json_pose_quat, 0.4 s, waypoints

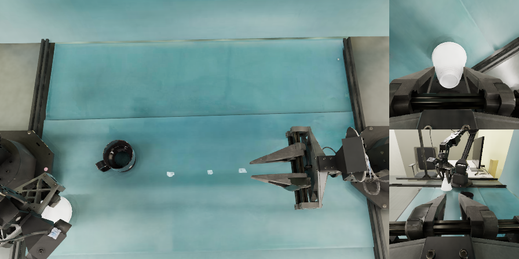R -42 -105 225, -3 100 5, 100 3 1, 23. L -106 343 87, -2 -1 -100, -76 65 1, 52. Camera -163 6 855, 30 1 -95, -1 -100 -1
{"right": {"position": [-0.042, -0.105, 0.225], "rotation": [0.516, -0.477, -0.499, -0.507], "gripper": 0.023}, "left": {"position": [-0.106, 0.343, 0.087], "rotation": [0.010, 0.420, -0.907, 0.000], "gripper": 0.052}}

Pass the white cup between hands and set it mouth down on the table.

{"right": {"gripper": 0.024}, "left": {"position": [-0.106, 0.343, 0.082], "rotation": [-0.002, 0.416, -0.909, -0.001], "gripper": 0.049}}
